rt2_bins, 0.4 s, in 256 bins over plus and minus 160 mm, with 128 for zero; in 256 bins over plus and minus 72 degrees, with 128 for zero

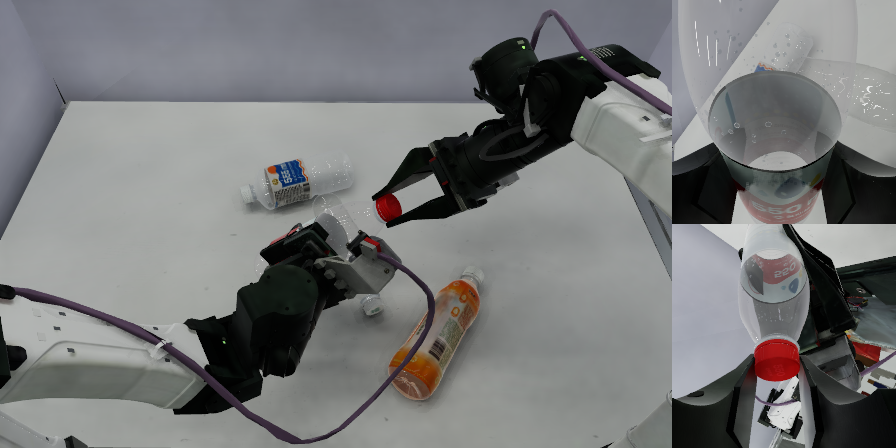R 276 -61 255, 4 69 -72, -79 -42 -45, 30. L 295 37 156, 94 -32 -15, -32 -64 -69, 52. Camera -115 4 709, 63 0 -78, 0 -100 0

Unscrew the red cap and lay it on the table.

0 128 128 128 104 75 197 255 128 130 126 128 128 128 222
